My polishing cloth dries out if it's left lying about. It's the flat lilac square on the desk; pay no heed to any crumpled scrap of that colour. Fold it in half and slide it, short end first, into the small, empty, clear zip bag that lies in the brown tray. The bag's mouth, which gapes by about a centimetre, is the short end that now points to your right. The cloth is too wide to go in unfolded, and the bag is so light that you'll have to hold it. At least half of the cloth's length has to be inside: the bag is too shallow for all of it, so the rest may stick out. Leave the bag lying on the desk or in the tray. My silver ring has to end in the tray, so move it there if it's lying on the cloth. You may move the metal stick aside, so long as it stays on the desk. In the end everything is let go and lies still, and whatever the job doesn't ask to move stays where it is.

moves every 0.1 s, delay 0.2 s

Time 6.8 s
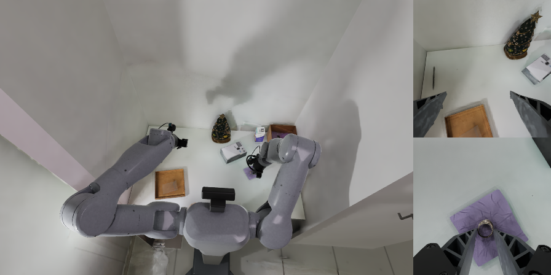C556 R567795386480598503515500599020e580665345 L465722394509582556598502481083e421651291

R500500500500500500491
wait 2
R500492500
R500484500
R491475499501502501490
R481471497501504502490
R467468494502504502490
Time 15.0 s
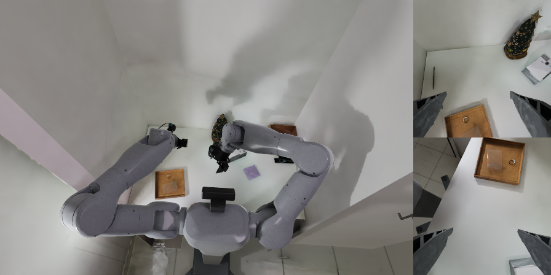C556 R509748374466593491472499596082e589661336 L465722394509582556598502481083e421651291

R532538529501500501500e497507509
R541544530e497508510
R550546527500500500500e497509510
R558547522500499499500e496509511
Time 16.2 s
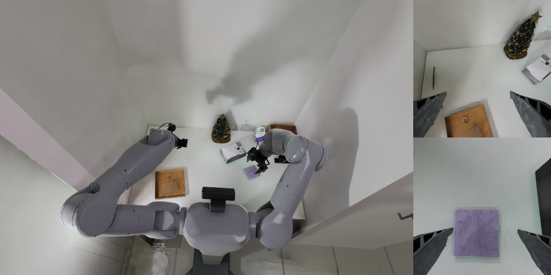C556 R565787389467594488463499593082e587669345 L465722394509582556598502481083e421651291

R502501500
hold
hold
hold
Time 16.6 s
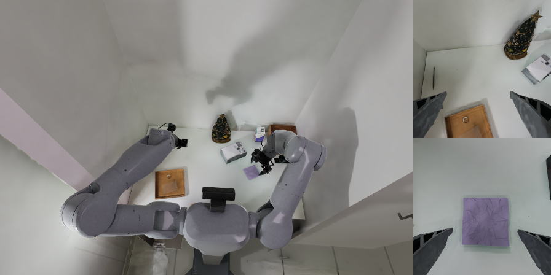C556 R569788388468594487462500593082e587670346 L465722394509582556598502481083e421651291

L499501501e501499501
L495506506501500502500e502498504
L489512512502500504500e505495509
L484520514501500505500e508493514
L481526516501501506500e510491519
L479532517501503508500e512491523
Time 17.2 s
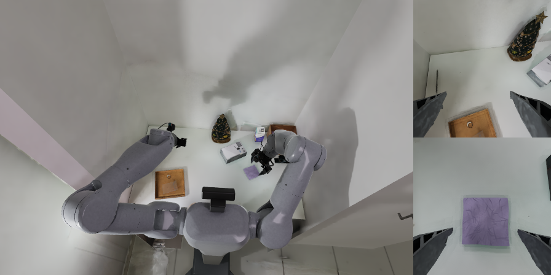C556 R569788388468594487462500593082e587670346 L462725397506581559598506481083e422650294

L478537515500506509500e514491527
L479542511499510510500e516491530
L481546506498513511500e518493533
L485551498496516511500e518495536
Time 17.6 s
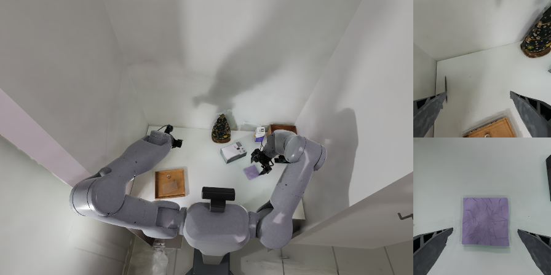C556 R569788388468594487462500593082e587670346 L454736405502579562595518474083e428647303

L489554488493519510500e519497537
L492556478490521509500e519500537
L495556469487523507500e519503537
L497554459485524506500e519505537
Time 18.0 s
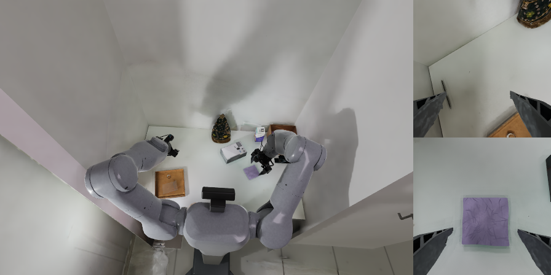C556 R569788388468594487462500593082e587670346 L450756405506581558581530449083e435645316

L496549452484524505500e518507534
L497544446482522503500e517508531
L496537445482520501500e515509528
L495528447484518501500e513509524
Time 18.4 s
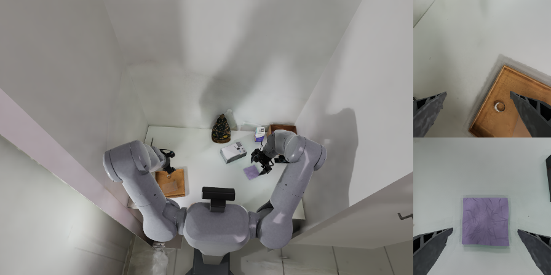C556 R569788388468594487462500593082e587670346 L449776388517592536554522419083e443647329

L494520454486514501500e511508519
L496513464489509500500e508506514
L496508478493505500500e505504509
L498503490497502500500e502502504
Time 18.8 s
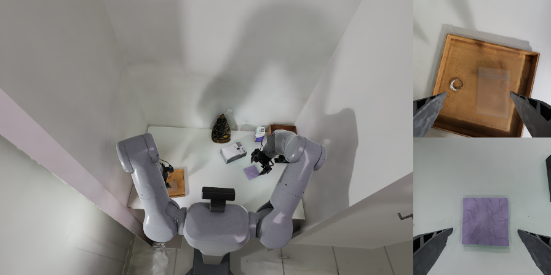C556 R569788388468594487462500593082e587670346 L447786369521597512532504405083e448650337

L499501498
hold
hold
hold
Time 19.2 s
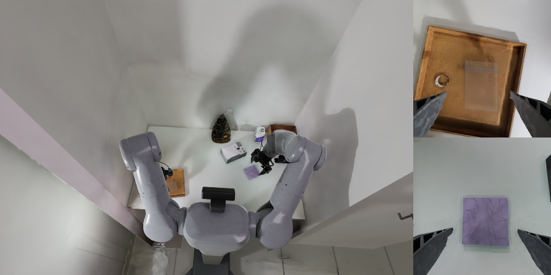C556 R569788388468594487462500593082e587670346 L447787365522597507529500404083e449651339

R500502500 L500502499499501500483
R499504500 L501504499500501500483
R500504499 L502504499500501500491
R500504499 L503504499
R500504500 L503504499
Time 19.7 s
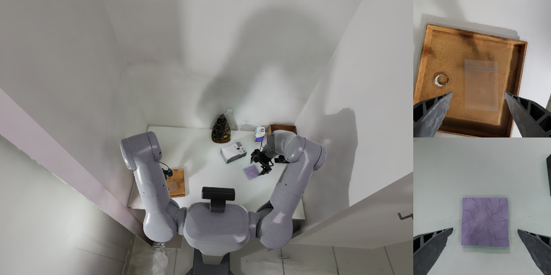C556 R569789388468594487463500593082e587670347 L446788365521598507529500404067e449651340

R500504500 L502505500
R500504500 L502505499
R500504500 L502504499
R500504500 L502504500
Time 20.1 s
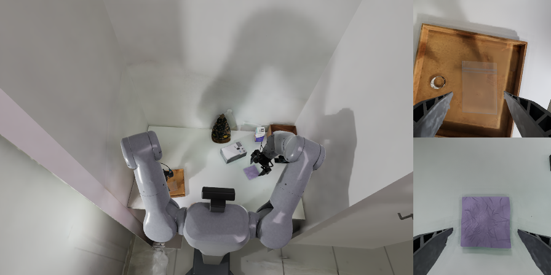C556 R569791388468594487463500593082e587671347 L447790365521597506528500404067e449652342

R499504500 L501505499
R499504500 L501505499
R500503500 L501504500
R500504500 L501504501
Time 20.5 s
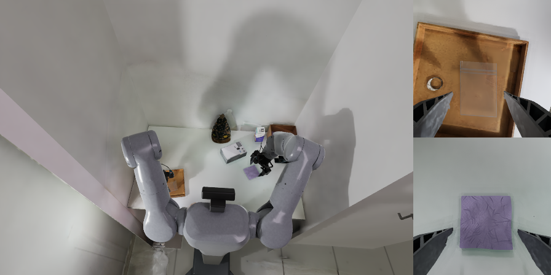C556 R569792388468594487463500593082e587672348 L447791364521597506528500404067e449653343

R500504500 L501505501
R500504500 L501505500
R500503501 L501504500
R499504500 L500504500
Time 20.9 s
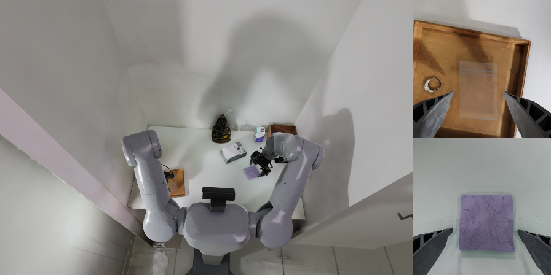C556 R569794388468594487463500593082e587673349 L448793364522597506528500404067e448654344

R499505500 L500505501
R500505500 L500505500
R500503500 L501504500
R499502500 L501503500
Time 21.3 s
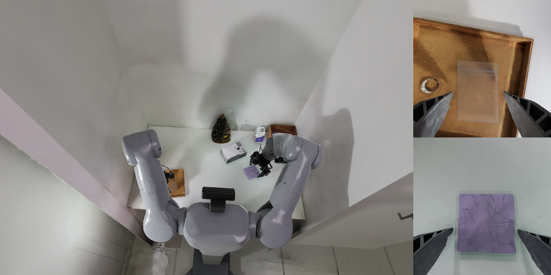C556 R569796388468594487463500593082e587674349 L448795364521597506528500404067e448656346

R499502500 L501503501
R500503500 L500503501
R500503500 L500503501
R500500500 L500500500
